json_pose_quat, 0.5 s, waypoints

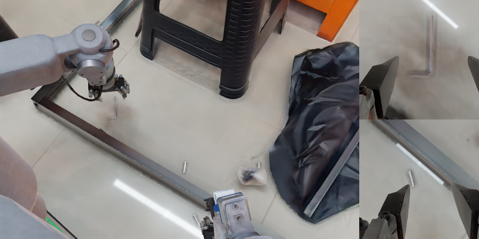R 259 -274 158, 28 34 -90, 77 -64 1, 40. L 373 155 57, 10 11 -99, 71 -70 0, 62. Camera 83 -309 951, 35 27 -89, 61 -79 0
{"right": {"position": [0.259, -0.274, 0.158], "rotation": [0.094, -0.881, -0.416, -0.206], "gripper": 0.040}, "left": {"position": [0.373, 0.155, 0.057], "rotation": [0.030, -0.921, -0.383, -0.069], "gripper": 0.062}}

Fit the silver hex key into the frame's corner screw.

{"right": {"position": [0.237, -0.275, 0.108], "rotation": [0.114, -0.832, -0.508, -0.193], "gripper": 0.019}, "left": {"position": [0.386, 0.167, 0.016], "rotation": [0.016, -0.921, -0.387, -0.029], "gripper": 0.015}}
